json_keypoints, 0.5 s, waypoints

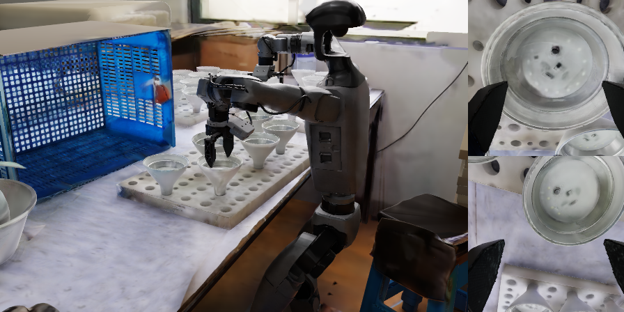R 304 -271 193, -1 -1 -100, 99 17 -1, 81. L 243 177 136, -1 1 -100, 4 100 1, 81. Camera -302 1205 590, 41 -84 -36, -90 -44 0
{"right": {"points": [304.7, -270.0, 313.3, 253.8, -279.5, 193.9, 353.3, -262.7, 192.7]}, "left": {"points": [244.3, 175.0, 255.7, 245.6, 227.3, 136.5, 241.2, 126.3, 135.0]}}

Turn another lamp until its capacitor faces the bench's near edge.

{"right": {"points": [305.3, -269.8, 312.9, 253.8, -279.5, 193.6, 354.2, -264.0, 192.3]}, "left": {"points": [245.7, 174.6, 315.7, 246.0, 225.7, 195.9, 242.6, 124.4, 195.6]}}
